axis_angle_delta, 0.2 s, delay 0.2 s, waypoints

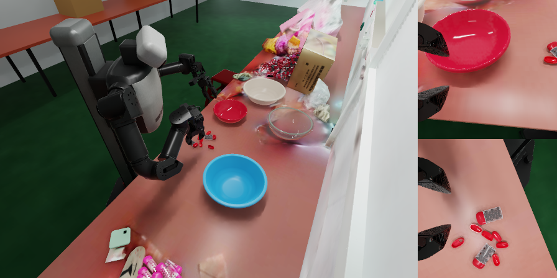R 260 4 125, -7 24 -97, 79 60 9, 56. L 343 468 114, 46 -21 -86, -78 37 -51, 51. Camera 386 -888 1030, -4 71 -70, 100 5 0

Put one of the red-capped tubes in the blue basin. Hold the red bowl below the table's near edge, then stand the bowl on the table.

right position: -2.0 7.2 -3.8; rotation: -0.05 0.27 0.96 11.9; gripper: 5.6
left position: -0.1 0.0 -0.1; rotation: 0.64 0.38 -0.67 0.2; gripper: 5.1
